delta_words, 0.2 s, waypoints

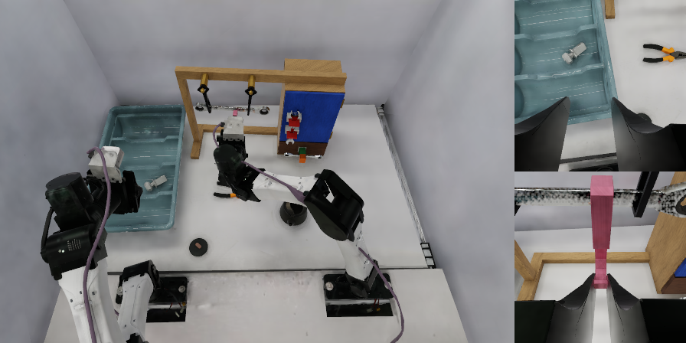R -58 728 592, 5 4 100, 100 -2 -5, 12. L -308 644 349, 8 48 87, 100 0 -9, 46. Camera 942, 1 85 53, 100 -1 0

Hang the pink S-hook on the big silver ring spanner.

R left 5 up 2 away 2 ccw 1 close 12 L left 1 down 5 away 1 tipnear 2 open 1
